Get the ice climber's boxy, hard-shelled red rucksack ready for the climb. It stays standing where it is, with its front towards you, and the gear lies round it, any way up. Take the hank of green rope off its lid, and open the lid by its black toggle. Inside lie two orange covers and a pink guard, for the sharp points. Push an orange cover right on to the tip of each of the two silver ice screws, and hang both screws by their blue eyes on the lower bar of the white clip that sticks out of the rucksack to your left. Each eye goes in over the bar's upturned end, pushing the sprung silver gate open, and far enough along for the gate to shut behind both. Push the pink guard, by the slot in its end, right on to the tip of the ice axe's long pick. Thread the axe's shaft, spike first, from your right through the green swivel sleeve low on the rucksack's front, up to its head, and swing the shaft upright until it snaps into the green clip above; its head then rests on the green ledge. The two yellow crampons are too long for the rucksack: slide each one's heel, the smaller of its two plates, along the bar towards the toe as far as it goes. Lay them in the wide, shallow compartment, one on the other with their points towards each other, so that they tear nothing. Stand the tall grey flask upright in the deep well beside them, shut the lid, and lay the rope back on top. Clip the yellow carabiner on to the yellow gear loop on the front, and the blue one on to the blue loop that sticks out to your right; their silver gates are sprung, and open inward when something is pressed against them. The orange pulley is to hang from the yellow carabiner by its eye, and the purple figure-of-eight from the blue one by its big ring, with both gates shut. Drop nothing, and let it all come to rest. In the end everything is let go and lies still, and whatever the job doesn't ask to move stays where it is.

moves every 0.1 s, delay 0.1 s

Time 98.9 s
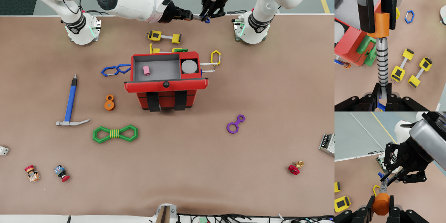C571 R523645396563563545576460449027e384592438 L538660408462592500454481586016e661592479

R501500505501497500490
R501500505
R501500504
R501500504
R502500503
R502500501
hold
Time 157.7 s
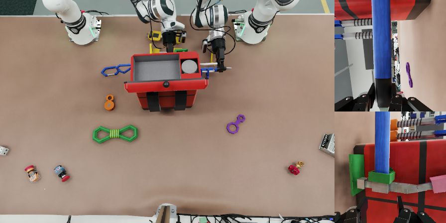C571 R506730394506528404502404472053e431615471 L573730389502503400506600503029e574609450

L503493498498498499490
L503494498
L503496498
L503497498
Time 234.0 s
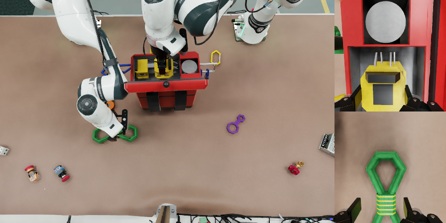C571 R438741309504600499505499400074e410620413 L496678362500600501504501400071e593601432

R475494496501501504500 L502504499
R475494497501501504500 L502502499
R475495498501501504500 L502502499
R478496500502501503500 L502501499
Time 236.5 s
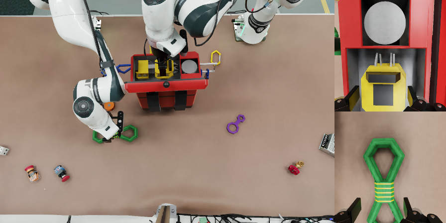C571 R432740308500600500505500400074e409620412 L497679362501600501504501400082e593601432

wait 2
L499499500
L498499499
L498489500
L498479500
L498471500
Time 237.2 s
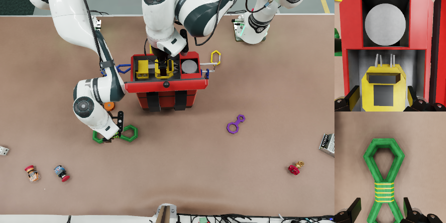C571 R432740308500600500505500400074e409620412 L498678362502600501505501400082e593600432

L497466500
L497466498497507501464
L497467496495514500464
L498463490490526498465
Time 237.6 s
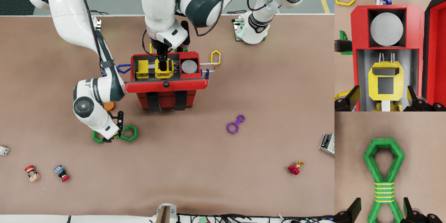C571 R432740308500600500505500400074e409620412 L498668362501600501502501400073e594600433

L501457483485535496481
L502451476482541494500
L503448472481543492500
L504448468481544489500
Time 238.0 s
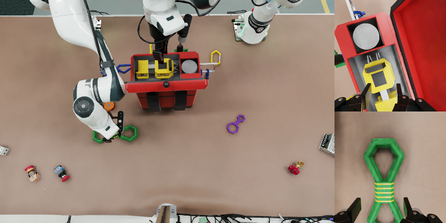C571 R432740308500600500505500400074e409620412 L498653357501599484464486408046e595598435

L504449464481544487500
L503454462481543485500
L502458460481543483500
L501465459481542481500
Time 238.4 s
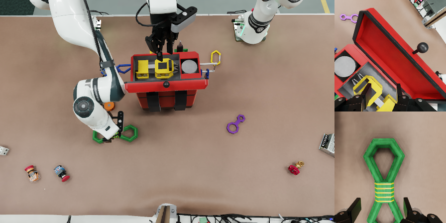C571 R432740308500600500505500400074e409620412 L501638346502594465426478437046e596597436

L499471459481541480500
L498481462482539479500
L497490465483536478500
L497501471486530481500
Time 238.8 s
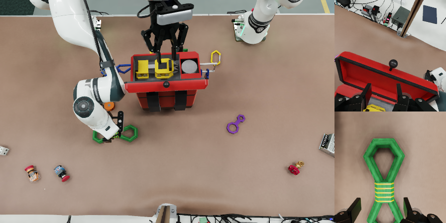C571 R432740308500600500505500400074e409620412 L502629335503585448404488474046e596597436

L498509477488525483500
L498510486492516489500
L499507493495510493500
L499502498496506496500
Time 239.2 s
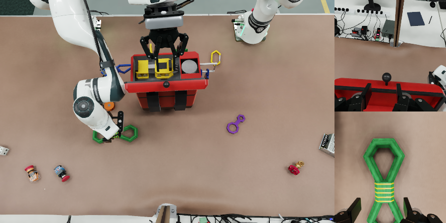C571 R432740308500600500505500400074e409620412 L501632329504581441400498491046e597597436

L499499499497505498500
L499499499497505499500
L499500499497504499500
L500501499498503499500
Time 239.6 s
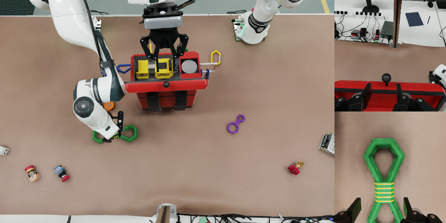C571 R432740308500600500505500400074e409620412 L501631329503580439400499494046e597597436

hold
hold
hold
hold
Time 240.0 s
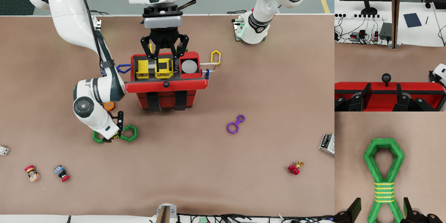C571 R432740308500600500505500400074e409620412 L501631329503579439400500496046e598596437

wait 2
R499513500 L499508493
R499523500 L499515488
R500526500 L499516487
R502530499 L499518485
R504530498 L497517486
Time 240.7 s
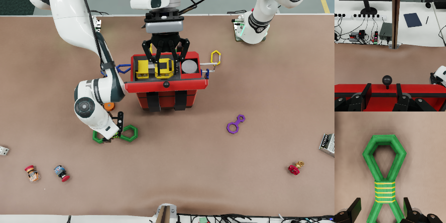C571 R431745309498600500505500400074e409622412 L502634327502579439400500496046e599596436

R505527498 L496516486
R505524497 L496515487
R506520497 L496513488
R506516496500501497500 L496509490
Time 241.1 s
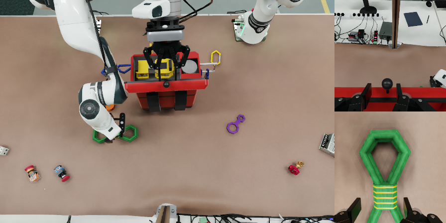C571 R430751309496600500505500400074e411624411 L503638324502579439400500496046e598597435

R507514496500501496500 L496508491
R507515496500501496500 L496508490
R507516497501501496500 L496510490
R506514497501501496500 L496509490
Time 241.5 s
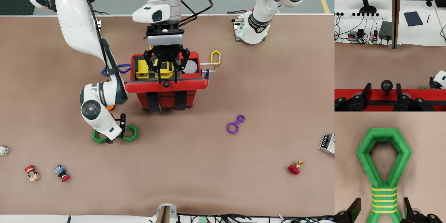C571 R430753309496600499505499400074e411625410 L503640323502579439400500496046e598597434

R506513497501501496500 L496508491
R506512496501501496500 L496507491
R506511496501501496500 L496506492
R506510496501501496500 L496505493
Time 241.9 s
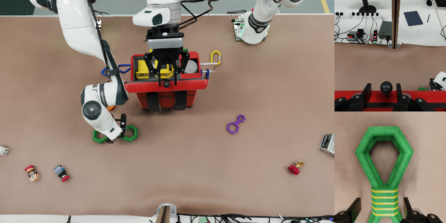C571 R430754309496600499505500400074e412626410 L502641322502579439400500496046e598597434

R507509495501501496500 L496504493
R507508495500501496500 L496503494
R506507495500500497500 L496503494
R504505495 L496503494
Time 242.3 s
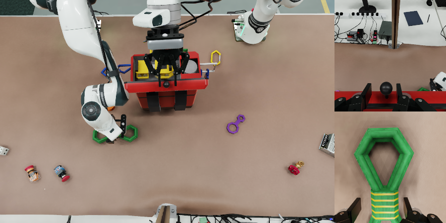C571 R431756309499600500504500400074e411627409 L502642322502579439400500496046e597598433

R503503497 L496501495
R502500498 L496499497
L496497499
R500498501 L497497500
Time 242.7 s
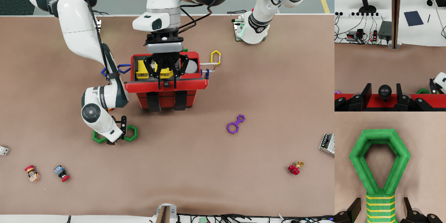C571 R432757308500600499505500400074e411628408 L502643320502579439400500496046e597598433

R500499502 L499498501
R499499502
R499499502 L503501502
R499499502 L503501502
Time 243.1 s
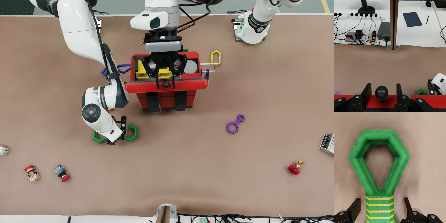C571 R432757308500600499505499400074e411628408 L501642320502579438400499496046e596599432

R499499502 L503501502
R499499502 L502501502
R499499502 L501500501
R499499502 L501500501
R499499502
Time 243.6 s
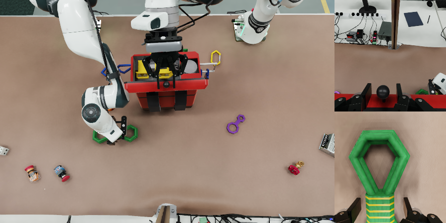C571 R432757308500600500505500400074e411628408 L501642320503579439400500495046e596599433

R499499502
R499499501
R499499501500500500460 L501500501500500500460
R499499501500500500460 L501500501500500500460
R499499501500500500460 L501500501500500500460
R499499501500500500460 L501500501500500500471
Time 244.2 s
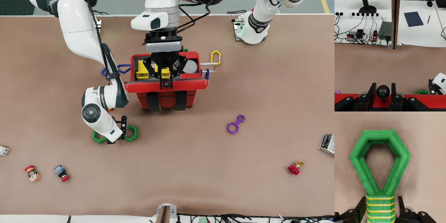C571 R432757308500600500505500400045e411628408 L501642320503579439400500495023e596599433

R499499501500500500460 L500500501500500500477
R499499501500500500460 L500500501500500500477
R499499501500500500460 L500500501500500500477
hold
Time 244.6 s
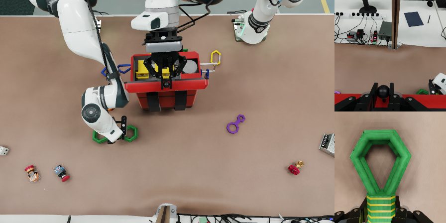C571 R432757308500600500505500400045e411628408 L501642320503579439400500495023e596599433

hold
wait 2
L500495510
L499490520
L498485539
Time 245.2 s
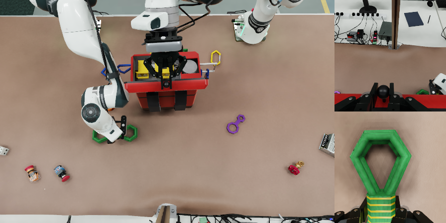C571 R432757308500600500505500400045e411628408 L501642321503579439400500495023e597598434

L497480555
L496483567
L496488573
L496498573
